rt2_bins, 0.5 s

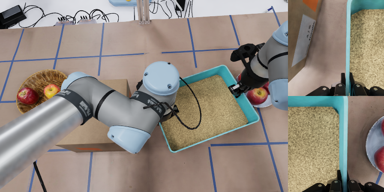R 471 -341 152, -1 1 -100, 31 -95 -1, 7. L 377 -41 152, -1 1 -100, 31 -95 -1, 8. Camera 190 -20 797, 41 4 -91, -3 -100 -6

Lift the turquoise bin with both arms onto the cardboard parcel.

0 128 139 150 128 128 128 255 128 139 149 128 128 128 255
